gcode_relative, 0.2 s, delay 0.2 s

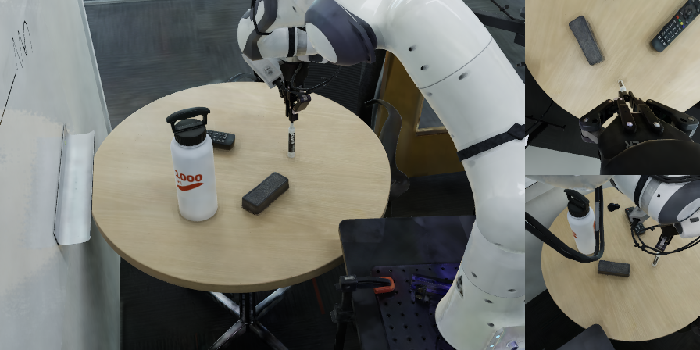R 605 264 137, 0 -1 -100, 92 39 -1, 18. Camera -588 398 1010, 74 -4 -67, -6 -100 -1

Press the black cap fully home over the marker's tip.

G91 G1 X0.2 Y-0.1 Z-5.3 A0.0 B0.0 C0.0 S0.0
